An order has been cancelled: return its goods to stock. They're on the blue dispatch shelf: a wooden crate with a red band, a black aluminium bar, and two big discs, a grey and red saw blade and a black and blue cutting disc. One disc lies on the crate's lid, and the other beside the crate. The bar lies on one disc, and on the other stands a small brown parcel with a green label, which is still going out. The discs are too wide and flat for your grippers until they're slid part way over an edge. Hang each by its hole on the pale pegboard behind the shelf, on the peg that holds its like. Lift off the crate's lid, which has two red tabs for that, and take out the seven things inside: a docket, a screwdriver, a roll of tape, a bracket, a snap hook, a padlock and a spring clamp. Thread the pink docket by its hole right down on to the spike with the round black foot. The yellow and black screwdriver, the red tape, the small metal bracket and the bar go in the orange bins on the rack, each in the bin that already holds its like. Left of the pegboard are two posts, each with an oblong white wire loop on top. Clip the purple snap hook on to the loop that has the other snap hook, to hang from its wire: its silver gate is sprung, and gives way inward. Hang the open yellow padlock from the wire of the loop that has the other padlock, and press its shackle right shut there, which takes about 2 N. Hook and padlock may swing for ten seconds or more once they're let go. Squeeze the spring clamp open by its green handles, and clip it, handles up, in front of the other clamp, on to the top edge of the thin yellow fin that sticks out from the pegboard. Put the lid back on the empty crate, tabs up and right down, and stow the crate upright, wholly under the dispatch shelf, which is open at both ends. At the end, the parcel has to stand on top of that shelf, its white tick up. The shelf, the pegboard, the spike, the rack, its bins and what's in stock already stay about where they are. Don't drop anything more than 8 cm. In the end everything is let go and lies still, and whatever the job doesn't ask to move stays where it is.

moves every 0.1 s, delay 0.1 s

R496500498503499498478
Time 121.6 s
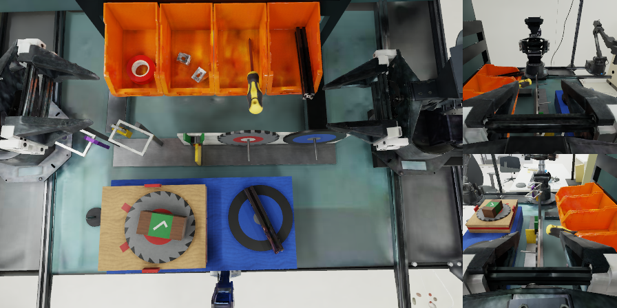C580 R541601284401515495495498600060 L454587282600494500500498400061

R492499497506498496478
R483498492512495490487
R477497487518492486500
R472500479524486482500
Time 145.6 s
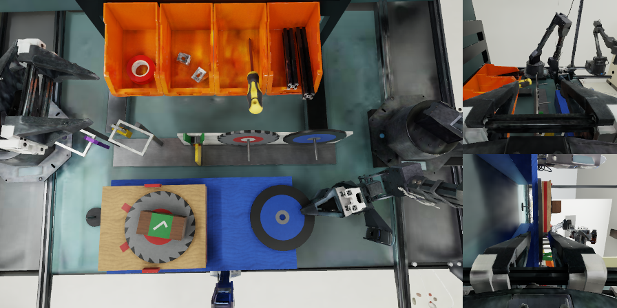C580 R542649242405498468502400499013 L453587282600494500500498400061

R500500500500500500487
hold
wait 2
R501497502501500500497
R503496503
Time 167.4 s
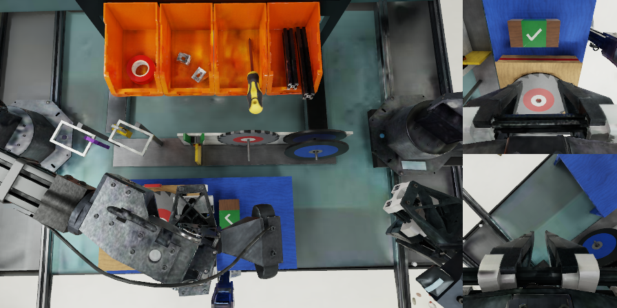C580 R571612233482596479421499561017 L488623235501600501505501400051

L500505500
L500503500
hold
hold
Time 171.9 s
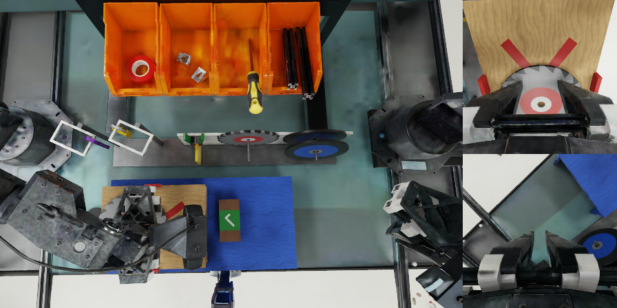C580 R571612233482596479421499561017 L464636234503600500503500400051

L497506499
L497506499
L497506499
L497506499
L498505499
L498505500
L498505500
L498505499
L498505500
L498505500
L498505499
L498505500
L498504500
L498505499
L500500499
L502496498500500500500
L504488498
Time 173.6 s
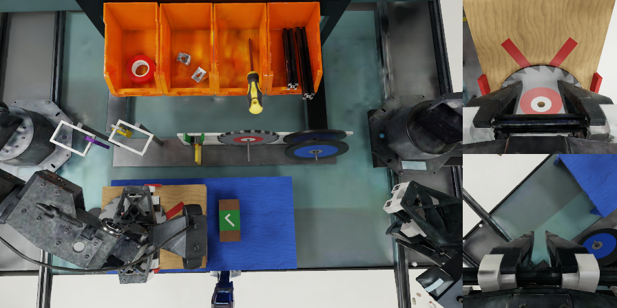C580 R571612233482596479421499561017 L463636234502600500504500400051

L506481499
L488472500500500499500
L466469500500500500500
L469466499
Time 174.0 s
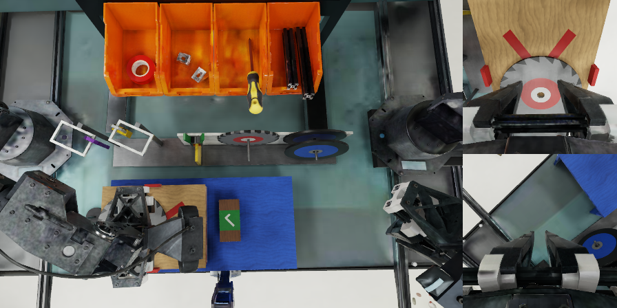C580 R571612233482596479421499561017 L459629234501600501504501400051

L481468498499501498500
L517479500500500499500
L547486501
L563494503
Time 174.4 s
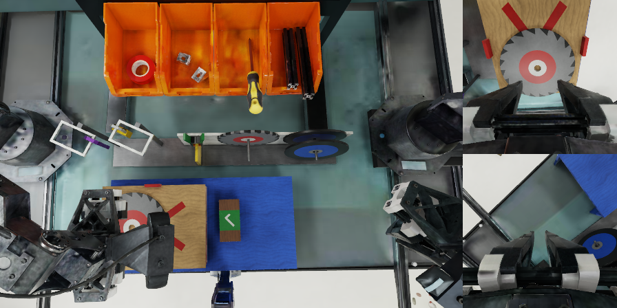C580 R571612233482596479421499561017 L456622232502600500502500400051

L565499506
L544506505
L524513505500499500500
L511511503
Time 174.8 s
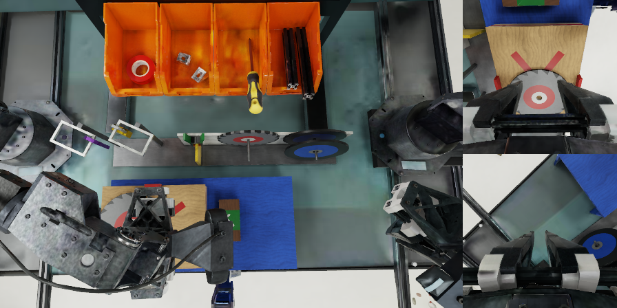C580 R571612233482596479421499561017 L473624234501600501504501400051

L508506502
L506503502
L505502503
L504502504
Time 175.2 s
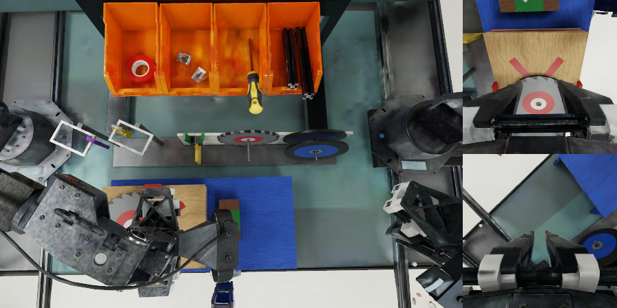C580 R571612233482596479421499561017 L474625233501600501503500400051

L504501503
L503502503
L503501503
L504500503
L503500503
L502500502
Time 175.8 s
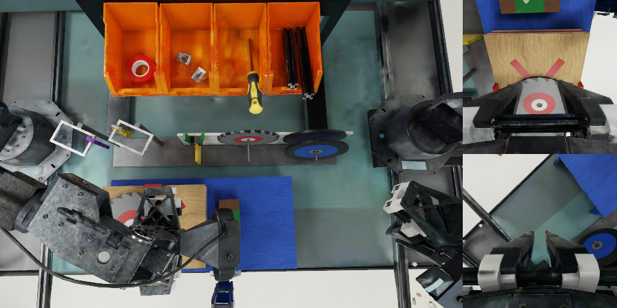C580 R571612233482596479421499561017 L475626234501600501503501400051

hold
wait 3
L501502500
L500504499
L500512500
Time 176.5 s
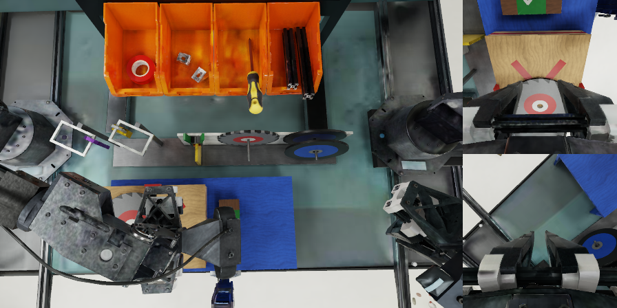C580 R571612233482596479421499561017 L476626234502600500503500400051

L498520500
L495526500
L494528500
L493523500
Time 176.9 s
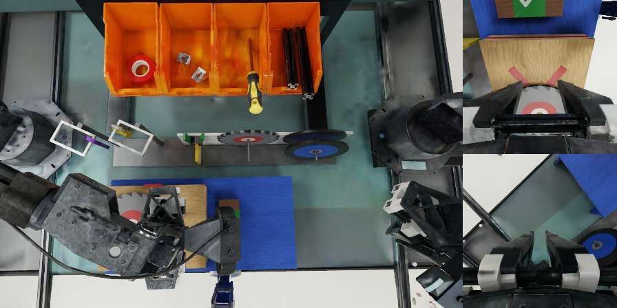C580 R571612233482596479421499561017 L476633234502600500503500400051

L492518499
L486511499
L480507499
L476503498
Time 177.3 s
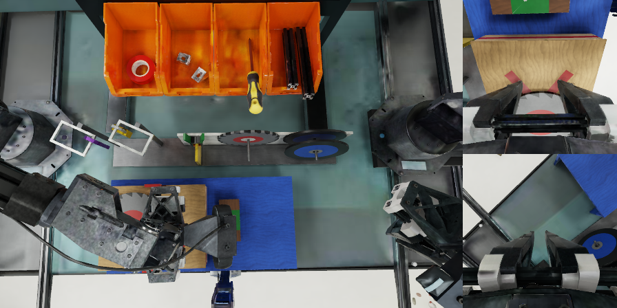C580 R571612233482596479421499561017 L474637234503600500504500400051

L473503497
L474503497
L475503497
L479503497
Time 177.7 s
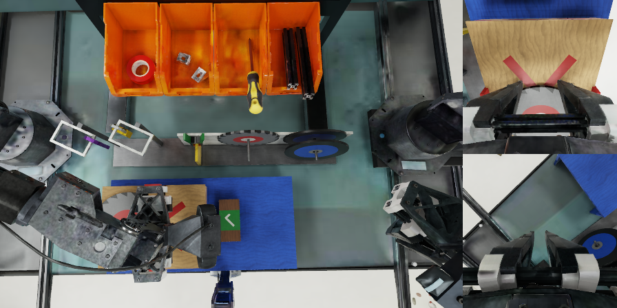C580 R571612233482596479421499561017 L468637234503600501504501400051

L483503497
L487503498
L489503498
L490503497
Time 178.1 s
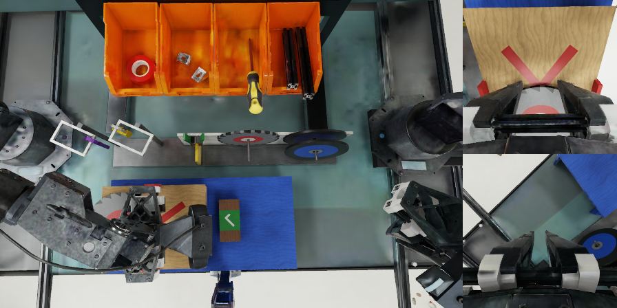C580 R571612233482596479421499561017 L466637234503600501503500400050

L490503497
L492503498
L493503497
L495502498
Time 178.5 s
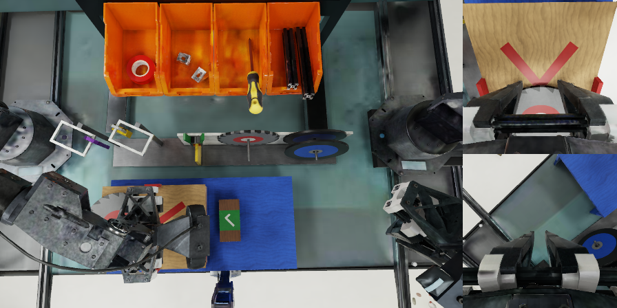C580 R571612233482596479421499561017 L465637234503600500504500400050

L495503498
L496503498
L496503498
L496503498
L496503498
L496502498
L496503498
L496502498
L496503498
L498497497500501500475
L501492496500501499475
L501484496499500499486
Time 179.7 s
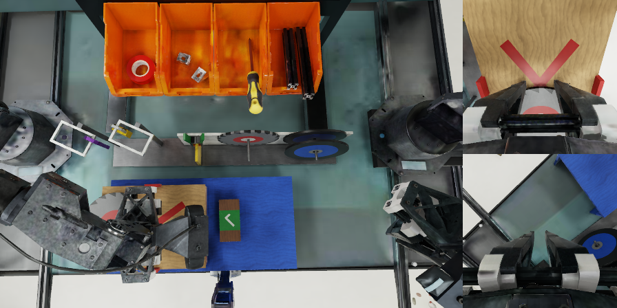C580 R571612233482596479421499561017 L464637234502600501503501400028

L503475498
L481467500500500499500
L457461501501500498500
L448466499513507499500
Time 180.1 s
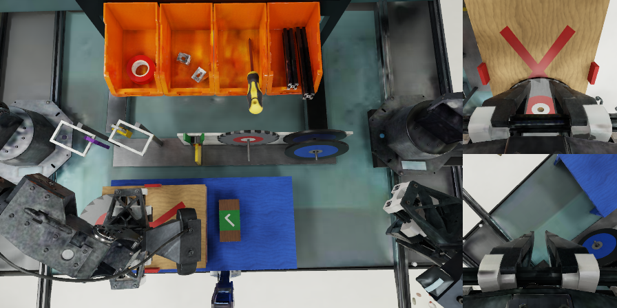C580 R571612233482596479421499561017 L456629233500600502504502400027

L451475499526514500500
L460489503541523497500
L469494505549529491500
L476500504551535482500
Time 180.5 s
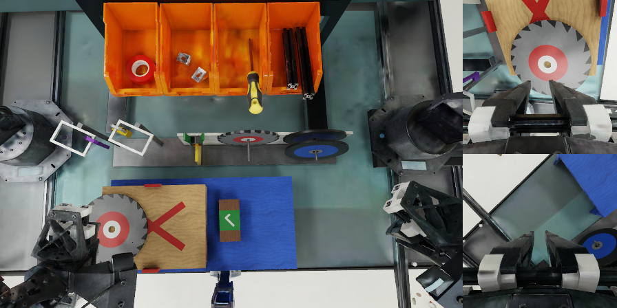C580 R571612233482596479421499561017 L439625233507590542480543412027

L478502503548538476500
L480505502541542470500
L482506501536546467500
L483509499528550466500
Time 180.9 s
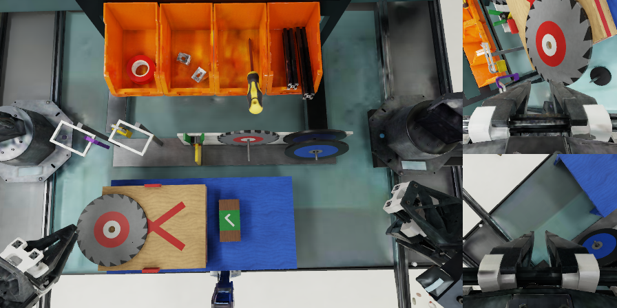C580 R571612233482596479421499561017 L428629234559549564469587462027

L482511496523553466500
L484513495516553470500
L486515495513551473500
L500515496508535482500
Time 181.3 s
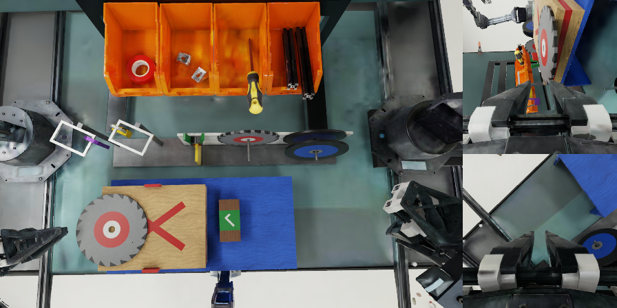C580 R571612233482596479421499561017 L422633233596512526489599494027

L512514498505519490500
L517510502502507496500
L515507503502502498500
L510503503
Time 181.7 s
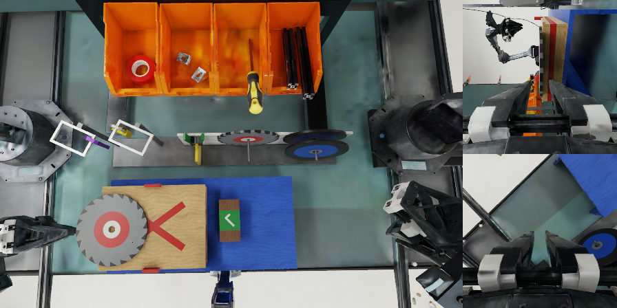C580 R571612233482596479421499561017 L424638232600501501499600499027

L506502502
L503501502
L503500502
L503500503
